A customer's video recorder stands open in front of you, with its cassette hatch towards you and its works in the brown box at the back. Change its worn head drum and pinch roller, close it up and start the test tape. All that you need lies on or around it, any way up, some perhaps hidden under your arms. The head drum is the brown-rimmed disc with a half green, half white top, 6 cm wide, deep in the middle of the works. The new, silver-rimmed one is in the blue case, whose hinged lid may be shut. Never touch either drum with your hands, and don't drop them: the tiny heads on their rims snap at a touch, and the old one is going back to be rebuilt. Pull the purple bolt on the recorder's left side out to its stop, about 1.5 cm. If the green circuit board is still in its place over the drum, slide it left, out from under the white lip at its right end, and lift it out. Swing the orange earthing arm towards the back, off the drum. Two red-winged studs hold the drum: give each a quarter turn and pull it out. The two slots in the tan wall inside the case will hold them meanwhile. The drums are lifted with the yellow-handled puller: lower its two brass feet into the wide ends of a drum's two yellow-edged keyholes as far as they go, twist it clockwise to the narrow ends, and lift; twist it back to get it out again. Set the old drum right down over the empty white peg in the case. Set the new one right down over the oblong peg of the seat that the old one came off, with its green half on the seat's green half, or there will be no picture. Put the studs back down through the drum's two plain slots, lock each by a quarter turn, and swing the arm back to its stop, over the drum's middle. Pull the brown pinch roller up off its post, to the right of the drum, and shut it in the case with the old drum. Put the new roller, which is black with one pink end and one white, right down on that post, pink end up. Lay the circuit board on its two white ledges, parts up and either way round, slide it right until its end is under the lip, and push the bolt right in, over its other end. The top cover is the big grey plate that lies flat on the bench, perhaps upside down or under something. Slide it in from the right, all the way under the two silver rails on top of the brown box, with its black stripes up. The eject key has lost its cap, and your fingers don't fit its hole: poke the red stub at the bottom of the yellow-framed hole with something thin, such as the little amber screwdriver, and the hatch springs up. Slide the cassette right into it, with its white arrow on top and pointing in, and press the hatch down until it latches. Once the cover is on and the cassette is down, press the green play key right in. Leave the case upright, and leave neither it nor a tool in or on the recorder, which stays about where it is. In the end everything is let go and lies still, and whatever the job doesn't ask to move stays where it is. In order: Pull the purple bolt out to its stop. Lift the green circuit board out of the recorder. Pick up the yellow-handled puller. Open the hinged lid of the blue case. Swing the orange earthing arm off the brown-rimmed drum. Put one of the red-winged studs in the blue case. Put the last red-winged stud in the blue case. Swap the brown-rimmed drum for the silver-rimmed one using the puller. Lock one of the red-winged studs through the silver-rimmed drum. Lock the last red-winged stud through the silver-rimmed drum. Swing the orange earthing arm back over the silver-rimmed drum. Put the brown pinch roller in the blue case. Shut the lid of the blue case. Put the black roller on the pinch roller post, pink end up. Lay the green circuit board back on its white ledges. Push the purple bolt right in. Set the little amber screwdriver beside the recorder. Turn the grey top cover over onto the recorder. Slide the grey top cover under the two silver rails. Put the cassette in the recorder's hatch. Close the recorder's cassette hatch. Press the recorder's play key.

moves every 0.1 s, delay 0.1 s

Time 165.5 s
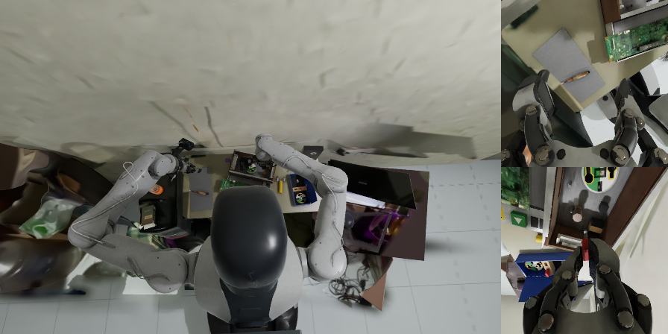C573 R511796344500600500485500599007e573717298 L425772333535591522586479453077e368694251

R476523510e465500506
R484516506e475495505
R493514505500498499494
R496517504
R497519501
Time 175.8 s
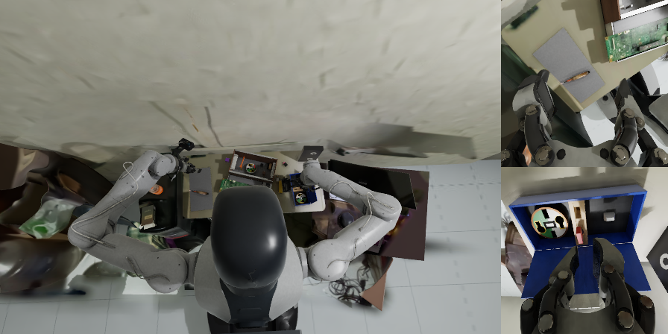C573 R566812319500600500490500599017e615711270 L425772333535591522586479453077e368694251

R506506497500498499500
R505506497
R505506496500498500500
R504504497
R502502498
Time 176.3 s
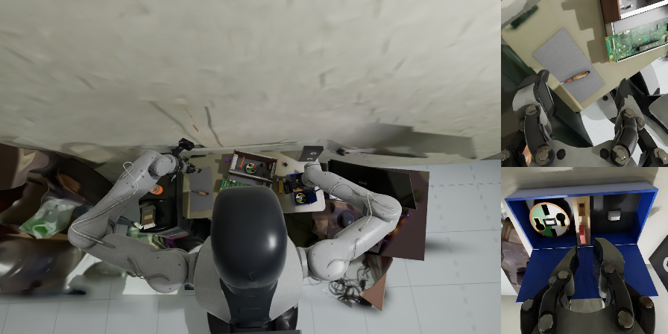C573 R568814318500600501486499599017e615712269 L425772333535591522586479453077e368694251

hold
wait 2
R500507499499498500500
R500512499499496500500
R500513498500495500500
R499511498500496500500
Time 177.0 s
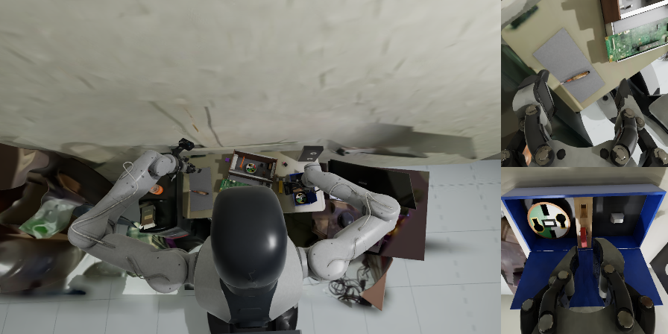C573 R568817318500600500483500599017e615713269 L425772333535591522586479453077e368694251

R499509498499497500500
R499506499
R500506499
R500507499
R500507500e496498506
